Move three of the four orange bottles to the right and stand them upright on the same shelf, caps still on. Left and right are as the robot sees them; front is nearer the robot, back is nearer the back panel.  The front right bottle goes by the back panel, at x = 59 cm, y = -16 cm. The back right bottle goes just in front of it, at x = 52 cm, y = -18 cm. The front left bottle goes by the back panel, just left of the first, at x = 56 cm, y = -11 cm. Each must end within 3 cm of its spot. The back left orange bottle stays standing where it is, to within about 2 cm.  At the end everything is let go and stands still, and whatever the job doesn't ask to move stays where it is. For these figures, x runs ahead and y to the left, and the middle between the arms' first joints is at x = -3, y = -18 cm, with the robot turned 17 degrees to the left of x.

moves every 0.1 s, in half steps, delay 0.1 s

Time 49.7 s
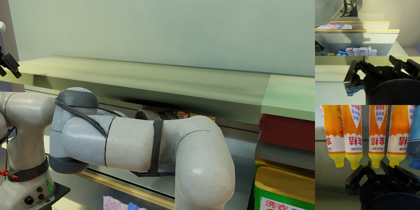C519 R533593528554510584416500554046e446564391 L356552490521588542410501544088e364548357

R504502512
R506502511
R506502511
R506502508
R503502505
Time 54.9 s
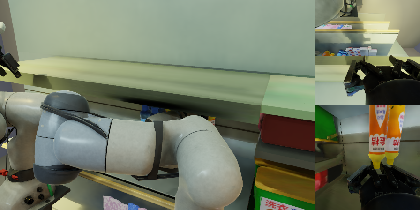C519 R553593498569510572428499570028e442563380 L356552490521588542410501544088e364548357

R503498496
R504498495
R504498495
R504498495
R504498495
R504498495
R504498495
R504498495
R504498495
R504498495
R505498497
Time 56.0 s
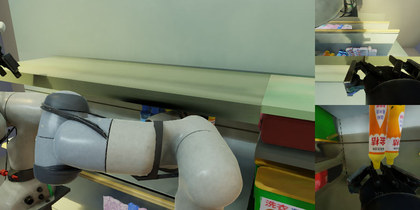C519 R553593497569510572428499569028e442564380 L356552490521588542410501544088e364548357

hold
hold
hold
hold
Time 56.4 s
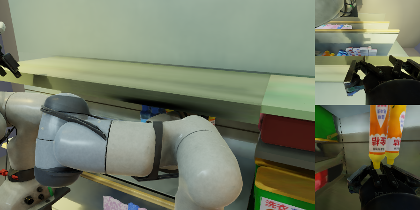C519 R554593497569509572428500569028e442565380 L356552490521588542410501544088e364548357

hold
hold
R501500497500502500540
R498500496500502500540
R486502487500500500540
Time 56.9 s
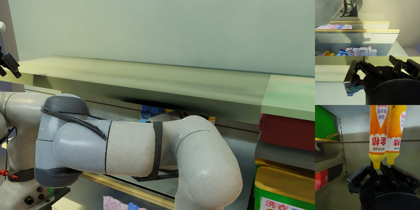C519 R554593497569509572428500569036e442565379 L356552490521588542410501544088e364548357

R474502480500498500540
R449500464502496499540
R429498447502494499528
R425494445502494499517
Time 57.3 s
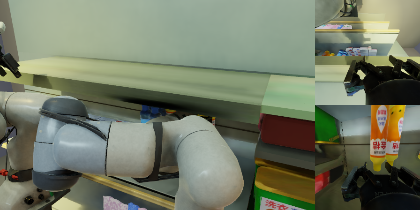C519 R551596494569510572428500569083e442567373 L356552490521588542410501544088e364548357

R423490441501494497505
R432488443501494497500
R442488449
R451488458
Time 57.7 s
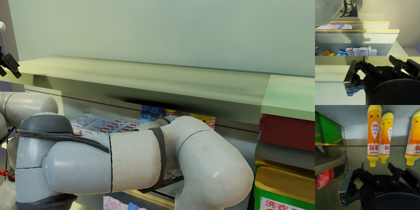C519 R541597487567511574426500567088e441570356 L356552490521588542410501544088e364548357

R469488471
R472486477502496499500e513514439
R476488481
R478490480
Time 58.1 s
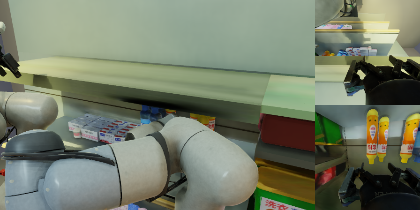C519 R536597483566510575425500566088e443573345 L356552490521588542410501544088e364548357

R476494481
R474494480
R473494478
R473492478
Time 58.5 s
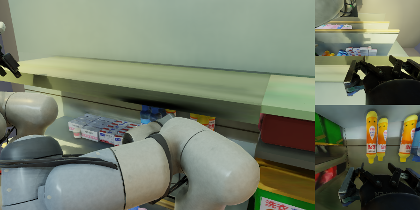C519 R534597481566510574425500567088e444574340 L356552490521588542410501544088e364548357

R478492480
R484492486
R488492490
R492494493
